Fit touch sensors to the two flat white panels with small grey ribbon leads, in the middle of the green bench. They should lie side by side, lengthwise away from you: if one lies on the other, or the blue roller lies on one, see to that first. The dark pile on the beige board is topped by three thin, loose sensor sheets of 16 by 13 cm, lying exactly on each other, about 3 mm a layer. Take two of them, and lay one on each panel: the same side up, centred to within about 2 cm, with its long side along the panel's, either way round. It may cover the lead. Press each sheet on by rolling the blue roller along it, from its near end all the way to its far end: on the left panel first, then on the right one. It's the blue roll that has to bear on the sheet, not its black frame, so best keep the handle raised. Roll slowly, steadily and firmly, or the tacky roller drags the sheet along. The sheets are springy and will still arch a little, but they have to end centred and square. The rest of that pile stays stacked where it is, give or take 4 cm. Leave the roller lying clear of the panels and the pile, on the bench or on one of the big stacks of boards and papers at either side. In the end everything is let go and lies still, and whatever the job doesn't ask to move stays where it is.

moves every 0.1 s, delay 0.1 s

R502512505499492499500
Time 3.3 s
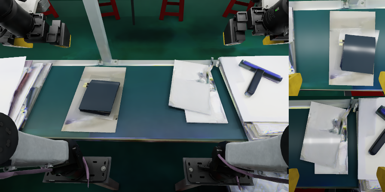C555 R568566340501589546600499501094 L430568343499590544600502499094

R504523510498484498500
R505534515497476498500
R504535518497472498500
R503535520498470498500
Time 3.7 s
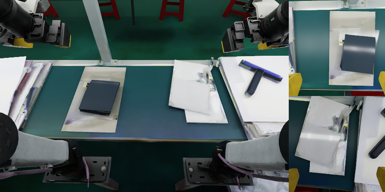C555 R570572341497590543599498510094 L430568343499590544600502499094

R502533520499468498500
R502533519500468498500
R502533519500468498500
R502534518499468498500
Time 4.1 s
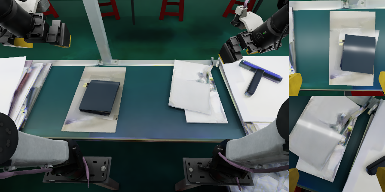C555 R572585348487592536592497540094 L430568343499590544600502499094

R502535517499468498500
R502536516498468498500
R502536514498469499500
R502536513498469499500
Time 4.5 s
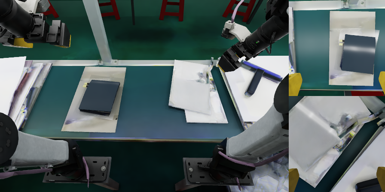C555 R574597353481594528576496565094 L430568343499590544600502499094

R503535513498469499500
R503534514498469499500
R503532515498469500500
R503531515498469499500
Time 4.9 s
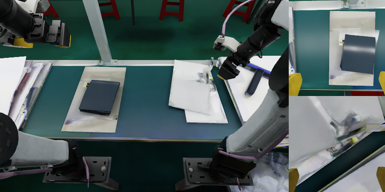C555 R576610358476595518555498584094 L430568343499590544600502499094

R503530513498469499500
R502534510497473499500
R502537507497477499500
R499538503497484499500
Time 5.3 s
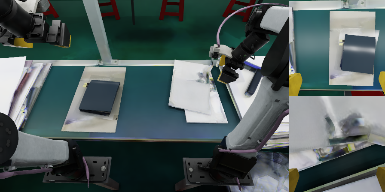C555 R578619363474596511533499594094 L430568343499590544600502499094

R497534501498489500500
R494531498498493500500
R493526495498496501500
R493523495497497501500
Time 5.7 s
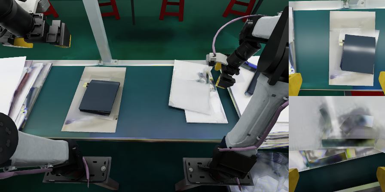C555 R579631365474596508522498598094 L430568343499590544600502499094

R494520495497498501500
R494519495496498501500
R493518493495498502500
R493514492495498502500
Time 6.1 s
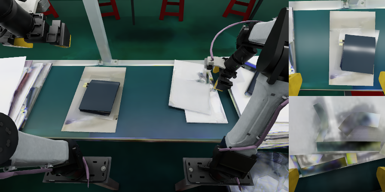C555 R579635366475596510521496598094 L430568343499590544600502499094

R493514491495498502500
R493514490495498502500
R493515490495498502500
R493515490495498502500
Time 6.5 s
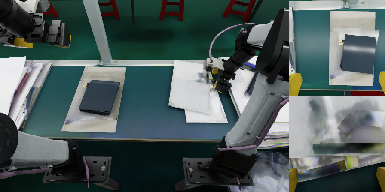C555 R579637366475596510521495598094 L430568343499590544600502499094

R493514490494498502500
R493514490495498502500
R493514490495498502500
R493514490495498502500
R493514490494498502500
R493514490494498502500
R493514490494498502500
R493514490495498502500
R493514490495498502500
R493514490494498502500
R493514490494498502500
R493514490495498502500
R493514490495498502500
R493510490495498502500
R493507490494498502500
R493503490495498502500
R493500490495498502500
R491500491494498502500
R489500491494498502500
R487500492495498502500
R486500492495499502500
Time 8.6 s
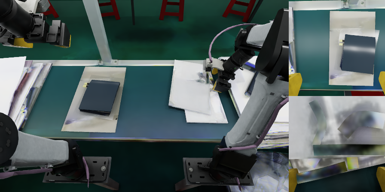C555 R579637366475596510520496598094 L430568343499590544600502499094

R487501492495499502500
R487501492495500502500
R489501491495500502500
R491501491495501502500
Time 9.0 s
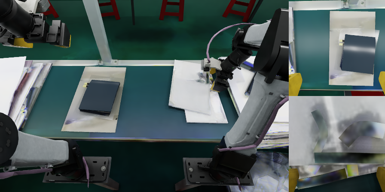C555 R577637366475596509519496598094 L430568343499590544600502499094

R492501490495501502500
R493501490495501502500
R492501490495500502500
R493501490495500502500
R493501490495500502500
R494501491495500502500
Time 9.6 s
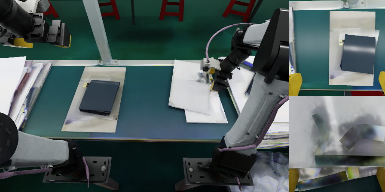C555 R576637366475596509519496598094 L430568343499590544600502499094

R496500493497501502500
R497500496
R498500498
R498499499
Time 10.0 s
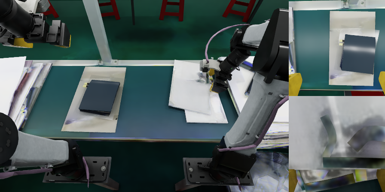C555 R575638364474596506520500598094 L430568343499590544600502499094

R498499499
R498499499
R498499499
R498499499
R498499499
R498499499
R498499499
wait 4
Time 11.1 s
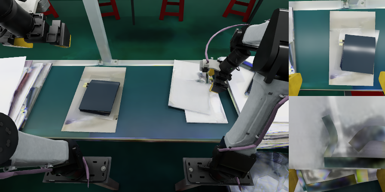C555 R575638364473596505520500598094 L430568343499590544600502499094

hold
R495500501500498499500
R490500502500497499500
R485500503500496499500
R482500504500495499500
R483500504500495499500
R484500505501495499500
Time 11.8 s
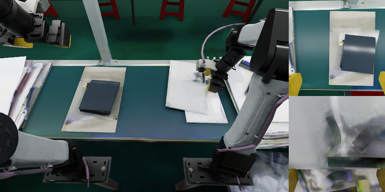C555 R570638364472596503516501599094 L430568343499590544600502499094

R486500505501496499500
R486501505502496499500
R485501504502496499500
R485501504502496499500
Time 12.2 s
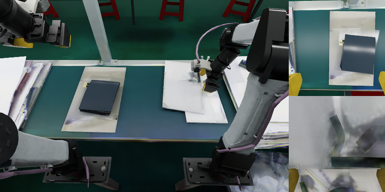C555 R565637364472596501512502599094 L430568343499590544600502499094

R489501505502497498500
R490501505502498498500
R492501505502498498500
R492501504503498498500
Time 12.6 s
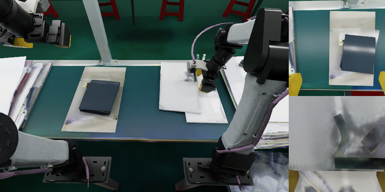C555 R560637363471596500509503600094 L430568343499590544600502499094

R495501505503499498500
R495501505503498498500
R495501506503498498500
R494501506503498498500
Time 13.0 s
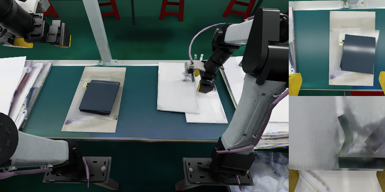C555 R558637363471596499507503600094 L430568343499590544600502499094

R494501506503498498500
R496501507503499498500
R499502507503499498500
R501501507503499498500
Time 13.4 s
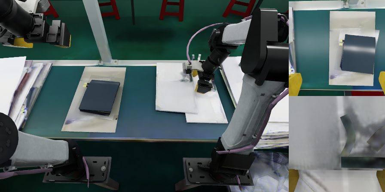C555 R556637362471596498506503600094 L430568343499590544600502499094

R502502508503499498500
R501502507503499498500
R501502508503499498500
R501502507503499498500
R502501507503500498500
R504501506503500498500
R504501504
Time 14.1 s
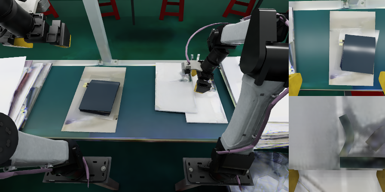C555 R555637363472596500505502600094 L430568343499590544600502499094

R504501502
R504500501
R503500500
R503500500
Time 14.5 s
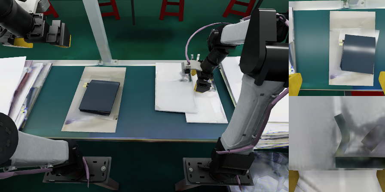C555 R555638364472596501505500600094 L430568343499590544600502499094

R503500500
R503500500
R503500500
R503500500
R503500500
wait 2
R496500498
R490500496500499500500
R487500494
R483500492499498500500
R478500490499498502500
R475499489498497503500
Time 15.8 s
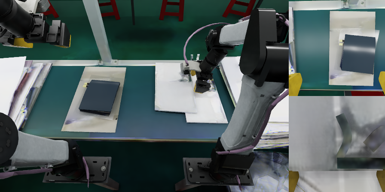C555 R555638364476597502504499600094 L430568343499590544600502499094

R472499488498497504500
R472499489499497504500
R472500488499498505500
R472500488498499505500
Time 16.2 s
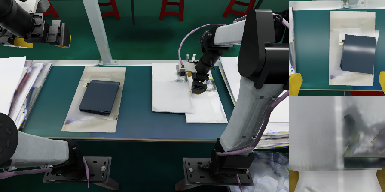C555 R550638362477597501502499600094 L430568343499590544600502499094

R472500489498499505500
R472500489498499505500
R476500489498499506500
R477500489498499506500
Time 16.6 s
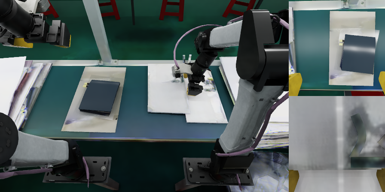C555 R546638360478598501501499600094 L430568343499590544600502499094

R479500490498500506500
R477500489498500506500
R479500491498499506500
R479500491498499506500
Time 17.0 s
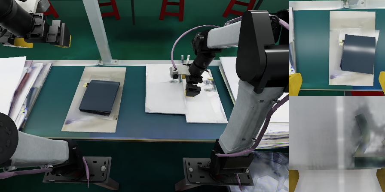C555 R544638359478598501501499600094 L430568343499590544600502499094

R479501491498499506500
R478501489498500506500
R479501490498500506500
R483501492498500506500
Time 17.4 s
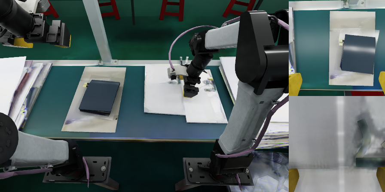C555 R541638357478598501501499600094 L430568343499590544600502499094

R487501494498500506500
R488501494498500506500
R488501494498499506500
R488501494499499506500
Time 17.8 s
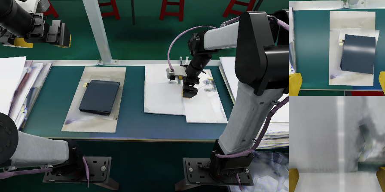C555 R540638357477597501501499600094 L430568343499590544600502499094

R489501494498499505500
R491502495498499504500
R494502497
R498502498
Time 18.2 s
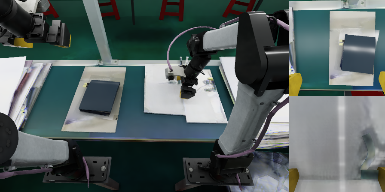C555 R537638356473596500500500600094 L430568343499590544600502499094

R501502499
R502502500
R502502500
R502502500
R502502500
R502502500
R502502500
R502502500
R502502500
R500503498
R498505496
R496506493
R495506489
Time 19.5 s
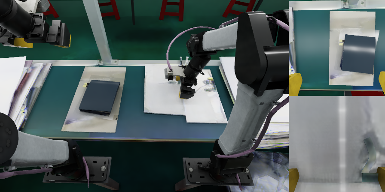C555 R537637356472596500500500600094 L430568343499590544600502499094

R493506485
R491506481
R492505483
R493506484
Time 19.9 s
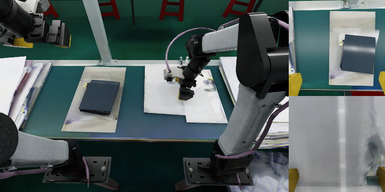C555 R535638354472596501501499600094 L430568343499590544600502499094

R495506485
R495506484
R494506483
R494506482
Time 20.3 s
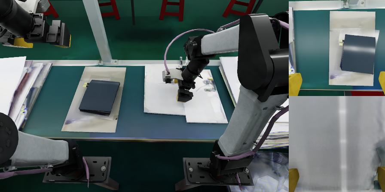C555 R534638352471596501502499600094 L430568343499590544600502499094

R494506482
R496506485
R498506488
R499506490
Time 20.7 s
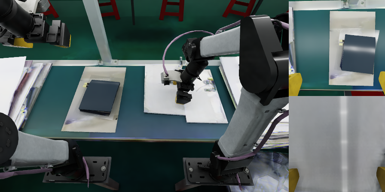C555 R532638350471596501501499600094 L430568343499590544600502499094

R499505490
R499505490
R499505490
R499505490
R499506490
R499505490
R499505490
R499505490
R499505490
R499505490
R499505490
R499492493499507497500
R499479497498515495500
R500476500497521495500
R501474505497525495500
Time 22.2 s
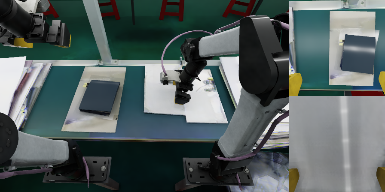C555 R532637349473596501506501600094 L430568343499590544600502499094

R502474512500527496500
R501476515501528497500
R500479514501528498500
R500481514501528498500
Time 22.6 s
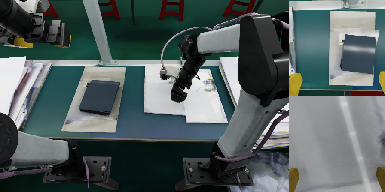C555 R532634349478598498533509594094 L430568343499590544600502499094

R499482515501527498500
R499483515501527498500
R499485516500527498500
R499488515499528498500
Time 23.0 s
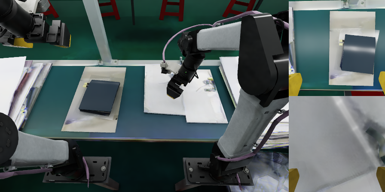C555 R532632351480598499556512582094 L430568343499590544600502499094

R499490515499528498500
R499490515499528498500
R499489515500528498500
R499488516500528498500
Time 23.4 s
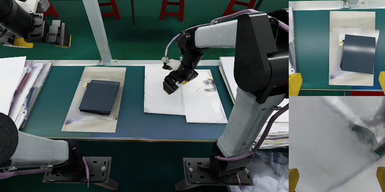C555 R532632352482598498574514566094 L430568343499590544600502499094

R499489516500528498500
R499489516500527498500
R499489515500527498500
R499489515500527498500
